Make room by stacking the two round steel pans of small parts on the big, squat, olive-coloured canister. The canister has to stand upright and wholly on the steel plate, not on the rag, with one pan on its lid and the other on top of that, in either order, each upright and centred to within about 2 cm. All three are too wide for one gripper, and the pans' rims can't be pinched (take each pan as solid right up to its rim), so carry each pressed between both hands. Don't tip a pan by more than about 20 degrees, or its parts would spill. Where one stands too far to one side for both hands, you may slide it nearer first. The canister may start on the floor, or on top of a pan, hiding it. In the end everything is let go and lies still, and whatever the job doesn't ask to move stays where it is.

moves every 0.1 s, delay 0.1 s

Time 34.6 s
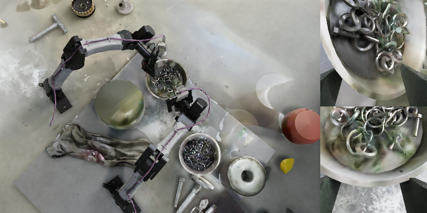C577 R516795334457539581589503546087 L495791365567552447489436424087

R453438526515486496500 L498404422488528476500
R452438526515486496500 L496406422488528477500
R451439525515485497500 L495406422488528477500
R451439525515485497500 L496406422488528477500
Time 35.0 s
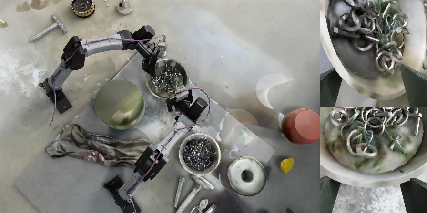C577 R516795335458539582589502545087 L495791365568551447488437423087

R457431524516486495500 L499406428491525477500
R462422522518487494500 L503405433493522478500
R467406515520486493500 L505395430494521478500
R471391507522485492500 L507385426495520477500
R473376497523485491500 L507372419496519477500
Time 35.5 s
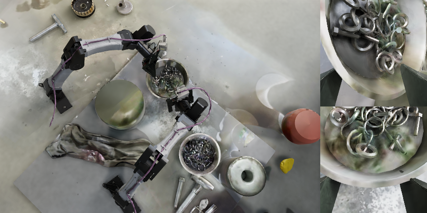C577 R517793334458540582589503545087 L496789364568552447488437423087

R471366491524484491500 L503363415497518478500
R465366483524484492500 L495357410497517479500
R461368479524483492500 L488356408497515479500
R447385472520483496500 L472374405495514483500
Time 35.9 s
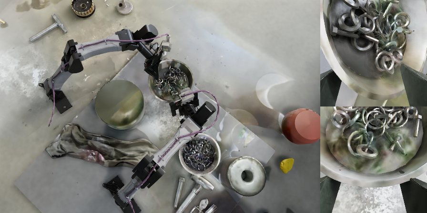C577 R520773324459540582590501544087 L499771354568551448487438423087

R437402468517483499500 L459392406494514486500
R421421472515483502500 L443411414494513487500
R410438477514484504500 L435427422494513488500
R406456483511485505500 L429444432494513488500
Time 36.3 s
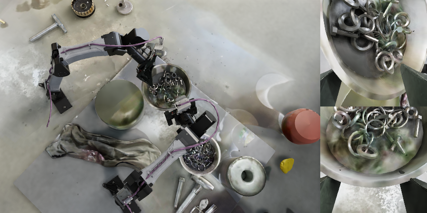C577 R512755311458540582589499546087 L491753340570550449487439422087

R406467487509486505500 L427454441494513488500
R405477490507487505500 L423463450494513487500
R404483492506489505500 L422469457495512487500
R405487495506490505500 L421475462495513486500
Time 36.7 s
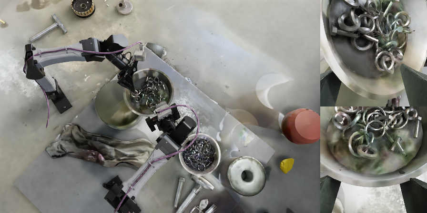C577 R492755305455539581587498550087 L470753334571550452490439422087

R408490497506491505500 L422479466495513486500
R413493498506491505500 L426484468495514485500
R417496499506492505500 L430488469494514485500
R429495498507492504500 L442490469494515486500
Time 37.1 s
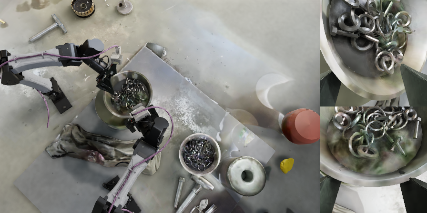C577 R470760305452538579585497553087 L447759333573551455494439421087

R439494497508492503500 L452491469494515486500
R456498499506493503500 L470489470495516486500
R468504502505492504500 L483489471495516486500
R477502504505493503500 L492487473495516486500
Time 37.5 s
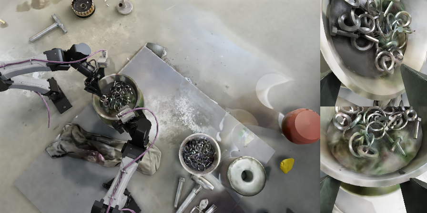C577 R458768305450538578584498555087 L434766332574551456495438421087

R478502504504493503500 L493486474495516487500
R480500503504494503500 L493487476495514489500
R482498503504495502500 L495490479495512491500
R485496502503497502500 L496493485497509493500
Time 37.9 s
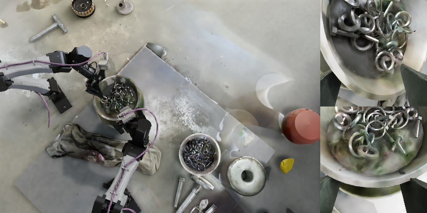C577 R458773305450538578584499555087 L434771332574552456496439421087

R488494502503498501500 L498495492499506495500
R488492502504497501500 L498495491499506495500
R488492502504497500500 L498495491499507495500
R487491502504496500500 L498495491499506495500
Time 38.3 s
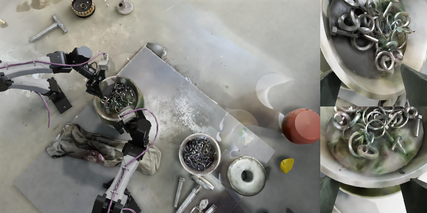C577 R458775305450539578585501553087 L434772332574552456496439421087

R487491502505496500500 L498495491499506495500
R488491503505496500500 L498495491499506495500
R487491502504496500500 L498495491499506495500
R487491502505496500500 L497495491499506495500
R487490503505496500500 L497495491499506495500
R491494502503498499500 L499497497501503496500
R495497501502499499500 L500500504503500497500
R501497495 L497499509503500497500
R507498488502500499500 L493497515503500497500
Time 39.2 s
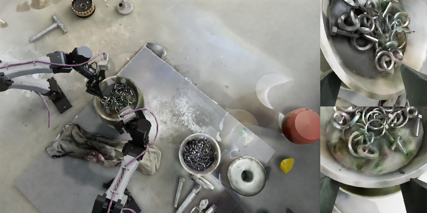C577 R458775305451539578585502553087 L434772332574552456496439421087

R511498478502499499500 L486493521502501497500
R515501469500499499500 L482489528502501497500
R509495474 L481474524504502495500
R502487483503497498500 L481462516505503494500
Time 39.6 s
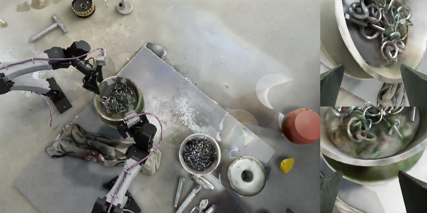C577 R462776299451541577586504552087 L428771337572552454499435424087

R498480486503498498500 L478446512506503492500
R501473487503499497500 L474436512507502492500
R509467487504502495500 L478428514508502491500
R516464485505504493500 L483425515509502491500
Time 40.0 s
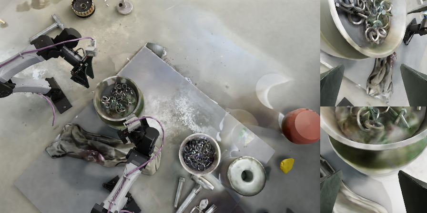C577 R463773293450543575585508552087 L419753339571552452499432426087

R535478476500511490500 L513446516508503494500
R553491469496516486500 L540467516506504497500
R566504466493518483500 L558495512502503502500
R572511465491518481500 L565513508499500507500
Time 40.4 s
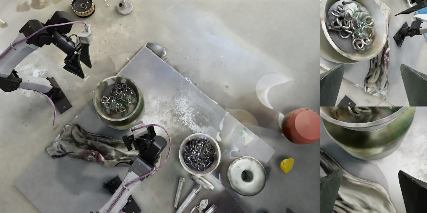C577 R474769283462550578591508540087 L426734343572548450489437423087

R574514463489516481500 L565524505498497509500
R574518461486514483500 L565527504498496509500
R573520458484512485500 L564530502499495509500
R571519455483511486500 L564531501499496509500
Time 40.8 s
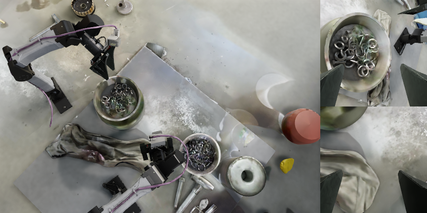C577 R496775269483564575598503520087 L450740342567550445488433426087

R570517452482509488500 L564534499500496508500
R569516449481508489500 L564536499501496507500
R568515447480507491500 L562539496501496507500
R566515445479507494500 L561541494501497507500
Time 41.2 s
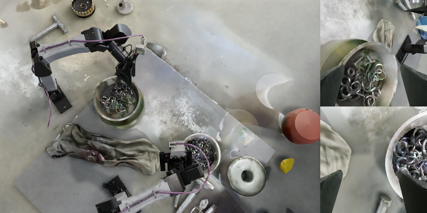C577 R518781254496577563600501506087 L472751339562552442492430429087

R565514444479506496500 L558547491501497506500
R564513443479505498500 L557552489502497506500
R555510454482503499500 L544555491502497505500
R546507465485501499500 L535555494502496504500
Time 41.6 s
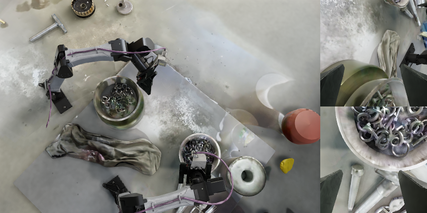C577 R539786237500588548600503496087 L491767332558554439494428430087

R530503481490499498500 L519543501503496503500
R519501491493499498500 L509533505503496503500
R508500495495499498500 L503523507503496503500
R505499496496500498500 L500520507503496504500
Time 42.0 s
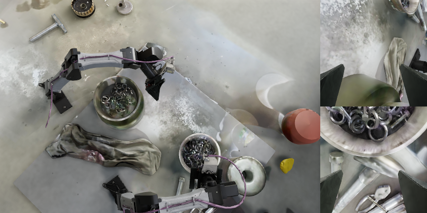C577 R548788231499591541600503495087 L498777329558554439494428431087

R502500496496500499500 L499519507503496504500
R502500497497499499500 L499519507503497504500
R502500497497499499500 L498519507503497504500
R502500497497499499500 L498518507503497504500
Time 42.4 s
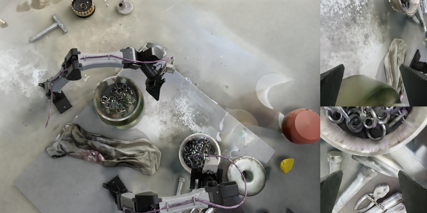C577 R549787231500592540600502495087 L499777329558554439495428431087

R501500497497500499500 L498518507503497504500
R501500497497500499500 L498518507503497504500
R501500497497500499500 L498518507503497504500
R501500497497500499500 L498518507503497504500
R501500497497500499500 L499515507503497503500
R501500497497500499500 L500510505503498502500
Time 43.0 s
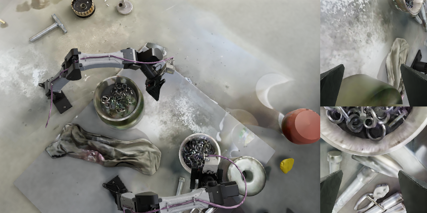C577 R549787231500592540600503495087 L498779330558555440497428430087

R500500498 L501505504
L500503503
L500502502
L500502502
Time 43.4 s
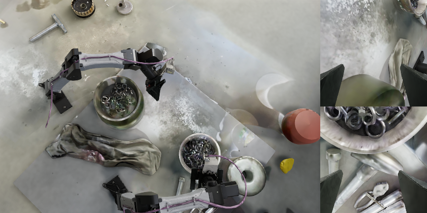C577 R549788230500593538600502495087 L498781331558557442499430429087

L500502502
L500501502
L500502502
L500502502
L500501502
L500502502
L500502502
L500502502
L500501502
R496511502 L500502502
R492523504 L500501502
R491530506
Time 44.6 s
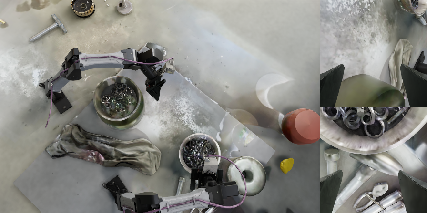C577 R549790230500593538600502495087 L498781331558558442499430429087

R492527507
R497517508
R497512508
R497506513501500501500
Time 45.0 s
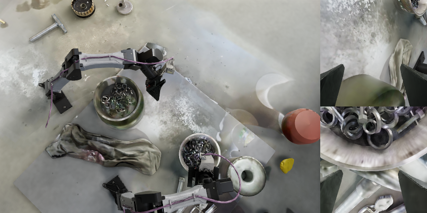C577 R547799232500593537600502495087 L498782331558558442499430429087

R494505516502500502500
R491504525504498503500
R488503533506496504500
R487504539506493504500
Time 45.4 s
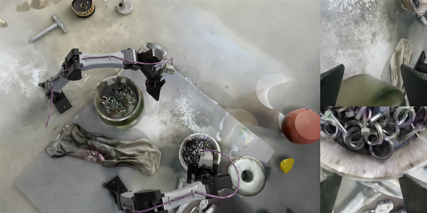C577 R547799235500593537600502496087 L498782331558558443499430428087

R486504547507489504500
R486505556507485504500
R486506562507482504500
R484506565506479503500
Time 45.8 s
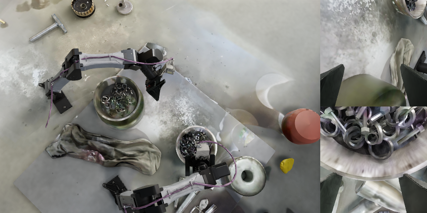C577 R545799246496593538600502506087 L498782331558558443499430428087

R481506565506476503500
R478504563506475503500
R476504562506474503500
R474503559506476503500
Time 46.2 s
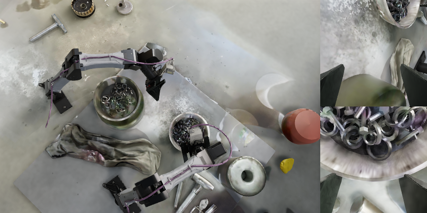C577 R540800264488592537596502527087 L498782331558558443499430428087

R472503558506476503500
R468504555505479504500
R465504553505481504500
R463505548504484504500
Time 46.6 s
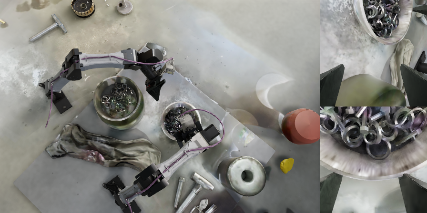C577 R534799280481592534589501546087 L498782331558558443499430428087

R461505544504487505500
R465505536503491505500
R469505529503494505500
R480506518502498505500
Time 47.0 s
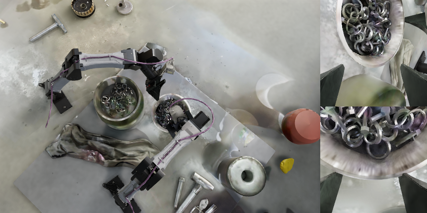C577 R526799290478592533582500557087 L498782331558558443499430428087

R489507510501499504500
R503504495499501502500
R514500483496502500500
R515482482497502500500
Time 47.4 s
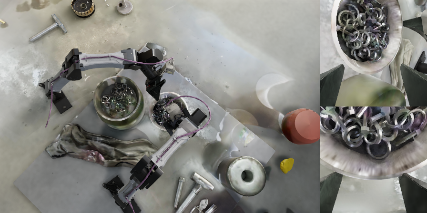C577 R522799292476592532582501558087 L498782331558558443499430428087

R516464487
R514456495509502503500
R509457497517502509500
R501481497528505517500
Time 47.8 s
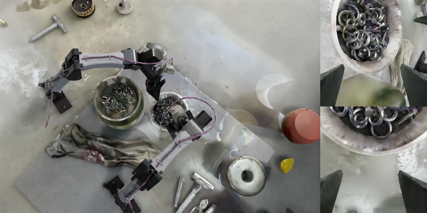C577 R525789287474592531584505554087 L498782331558558443499430428087

R497497501539507521500
R489501500541506523500
R485495500542505523500
R488492505534503515500
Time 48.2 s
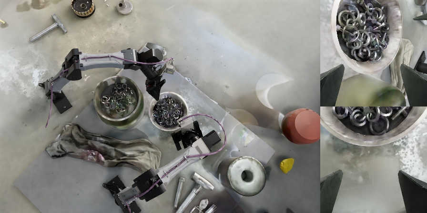C577 R526792283464572560588506546087 L498782331558558443499430428087

R490491507527502509500
R493488507518500504500
R494487506512499503500
R498486505509499500500
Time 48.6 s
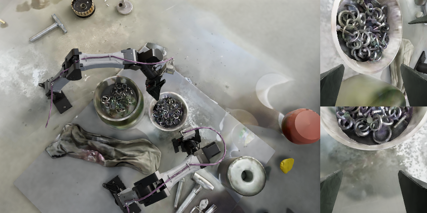C577 R524794283460554575590505544087 L498782331558558443499430428087

R499488503507499499500
R500489502506499499500
R500489502506500499500
R500490502505500499500
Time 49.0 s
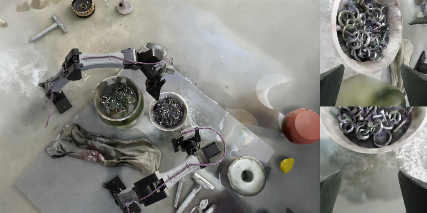C577 R524793284460552576589505545087 L498782331558558443499430428087

R500490501505500499500
R500490501505500499500
R500490501505500499500
R500490501505500499500
R500490501505500499500
R500490501505500499500
R501491501504500499500
R501495501
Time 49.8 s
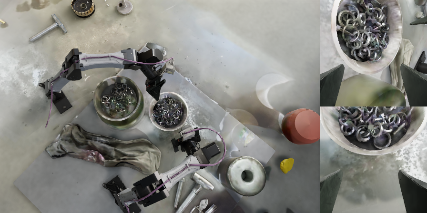C577 R523792284460550577589504545087 L498782331558558443499430428087

hold
hold
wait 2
R498517504499500502500 L497511505
R496533509498500503500 L495522509500500499500
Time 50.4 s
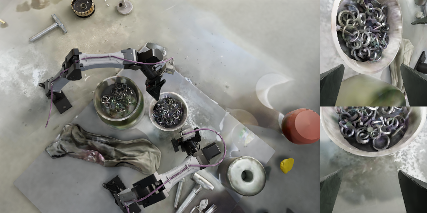C577 R524791284460549578589501545087 L498782331558558443499430428087

R489545512497500505500 L495536503
R483553513495500508500 L493545498499501503500
R478546514493499510500 L499531492499501502500
R479534514493500510500 L502522487499501502500
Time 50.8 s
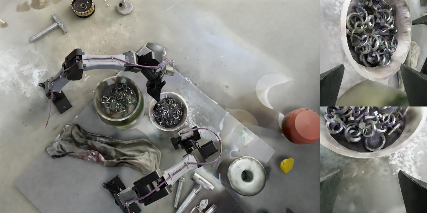C577 R524800288462548579589496545087 L500789331560556443496431428087

R484519514494501507500 L504511485
R486512513494502506500 L505504482499500501500
R487510511494502505500 L506500481
R488509510495501504500 L507498483
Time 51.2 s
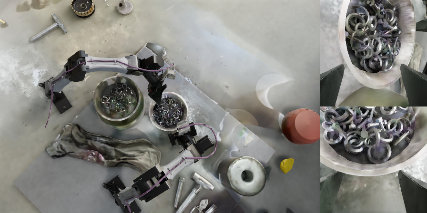C577 R521803293460547579589498546087 L501793328559556442496430428087

R489507509495501504500 L506497485499501499500
R490505509496500503500 L505498485
R489504508497500503500 L502496481497503499500
R489503508498499503500 L500493476496505499500
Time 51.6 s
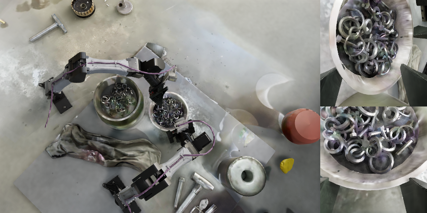C577 R519804296460547578589500546087 L502793326560557443497431428087

R485499510499497504500 L498489468494508498500
R482496513501496504500 L496484459492511497500
R473490520504493506500 L491470440487518494500
R464485526507490507500 L487455421483525492500
R464484525507490507500 L487450421483525490500
R465482525508490507500 L488445422482526489500
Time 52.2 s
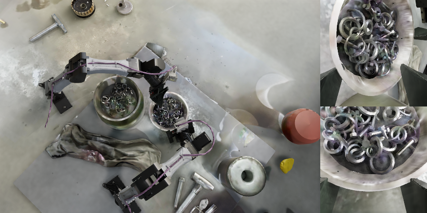C577 R518804296460547578589501545087 L503793326560557443497431428087

R465472527510489506500 L486438422482526488500
R466462530513488506500 L486431421482527486500
R467454532515488504500 L484423421482527485500
R469446534516488503500 L483415420482527484500
R469440534516488503500 L481401420482527483500
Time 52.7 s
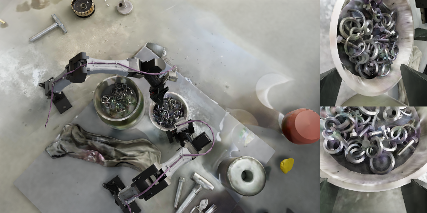C577 R518804296460548578589501545087 L503793326560557443497431428087

R470435535516487503500 L479387420483528481500
R471433535517487503500 L478379421483527479500
R472433536518487502500 L477374422483527477500
R471439536519487502500 L476380422483527477500
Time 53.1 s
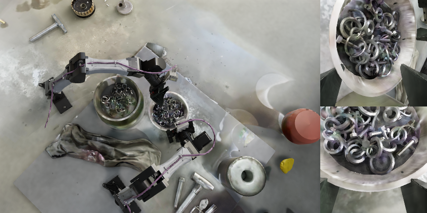C577 R518799295460549577589503545087 L503789325559557443498431428087

R471444536519487502500 L475383422483527478500
R470448536519487502500 L475387422483528478500
R470450536519487503500 L475389422483528479500
R470451535518487503500 L475390421483528479500
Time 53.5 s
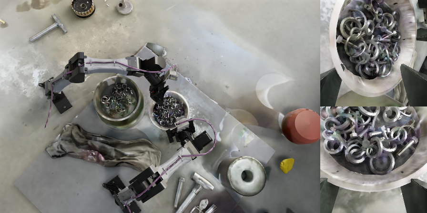C577 R518797296460549578589502545087 L503787325560557443497431428087

R470451535518487503500 L475391421483528478500
R470452535518487503500 L476393421482528478500
R470452535518487503500 L475393421482528478500
R473446534518488502500 L478394424484525480500
R475441533519489501500 L480396427485522481500
R477429527520489499500 L478387424485522481500
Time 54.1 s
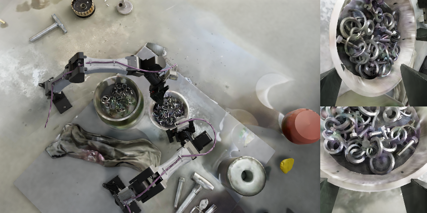C577 R518797296460549578589502545087 L503787325559557443497431428087

R479418520521489499500 L475380420485521482500
R478405513522490499500 L470366415485521482500
R479396509524490497500 L467355412485521481500
R475390505524491498500 L460346411484521480500
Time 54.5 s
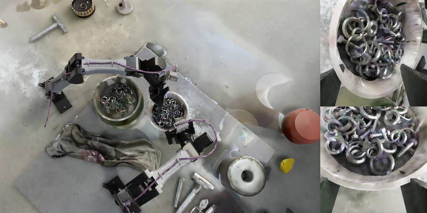C577 R516787292460549577589503545087 L502780322558559445500432427087

R472388502523491498500 L454343411484520480500
R465391501522491500500 L446346414484520481500
R460396501521492502500 L440351417484520482500
R449403504519492504500 L431360424484520483500
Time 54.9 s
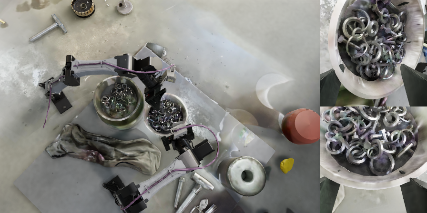C577 R512765284461549578590501544087 L498759313559559445499432427087

R439408506516492507500 L423367430484520484500
R431424512513492509500 L417386442483520487500
R428440516510493511500 L415404453483520489500
R430455520508492512500 L417419460483521488500
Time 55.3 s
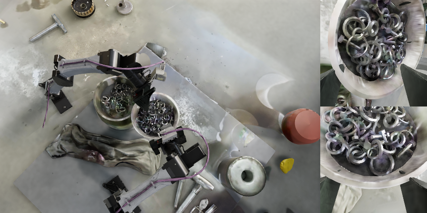C577 R499747280462548579590498544087 L486742310559559445499432427087

R433468521505492514500 L421430464483522489500
R440479524503493513500 L427440467483523488500
R443485525501494512500 L430444470483523487500
R443488526501495511500 L429448472483523486500
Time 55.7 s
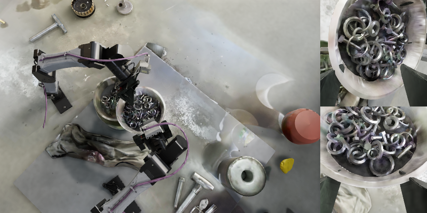C577 R485741286460546579589498546087 L471737315559559445500432427087

R444490528500496509500 L428448473483524485500
R443494532500497508500 L426452477483524484500
R442498536500498507500 L424456481483525483500
R442510541499498507500 L425462483482524483500
